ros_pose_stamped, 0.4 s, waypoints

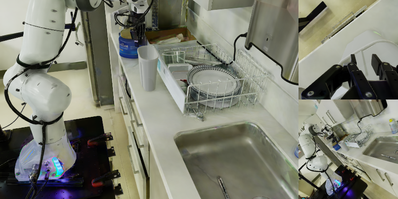R 443 482 252, -2 -8 -100, 62 78 -8, 34. Camera 157 -775 848, 21 77 -60, 96 -26 0
pose: {position: {x: 0.4434, y: 0.4820, z: 0.2520}, orientation: {x: 0.330, y: 0.943, z: -0.041, w: 0.002}}
gripper: {position: 0.0336}

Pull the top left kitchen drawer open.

pose: {position: {x: 0.3721, y: 0.4792, z: 0.2385}, orientation: {x: -0.079, y: 0.995, z: -0.058, w: 0.035}}
gripper: {position: 0.0385}
